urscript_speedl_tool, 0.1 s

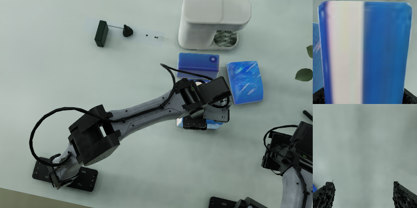R 351 1004 87, 2 96 27, -24 26 -94, 63. L 128 990 186, 21 98 -1, -7 0 -100, 65. Camera 1072, 0 98 22, 100 0 0

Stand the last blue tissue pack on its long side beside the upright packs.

speedl(in_tool([0.000, 0.000, 0.000, 0.00, 0.00, 0.00]), a=5) # right
rq_move(86) # right
speedl(in_tool([-0.016, 0.010, -0.135, 0.04, -0.04, -0.12]), a=5) # left
rq_move(76) # left
